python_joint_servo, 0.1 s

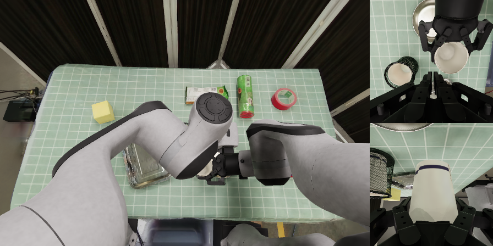R joints 26 -2 -24 -168 80 118 -29, 261 -60 123, -5 87 -48, -100 -6 0, 62. L joints -20 -16 -25 -148 -8 132 4, 302 -44 223, 1 2 -100, -100 -5 -1, 5. Camera 138 -2 876, 36 1 -93, 6 -100 1
right.servo_j([0.451, -0.031, -0.426, -2.924, 1.404, 2.063, -0.509])
right.gripper.move(0.062)
left.servo_j([-0.343, -0.281, -0.438, -2.579, -0.137, 2.306, 0.066])
left.gripper.move(0.005)

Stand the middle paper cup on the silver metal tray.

left.servo_j([-0.396, -0.312, -0.472, -2.623, -0.201, 2.335, 0.021])
